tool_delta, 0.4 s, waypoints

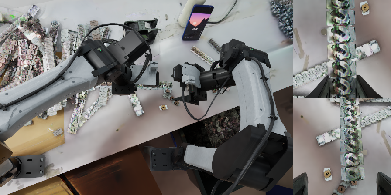R 192 608 166, -66 75 -3, 0 3 100, 76. L 53 623 177, 40 92 2, 1 2 -100, 30. Camera 756, 15 97 21, 99 -16 0

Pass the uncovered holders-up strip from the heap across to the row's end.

R505503514496501499501 L510505496497505503470
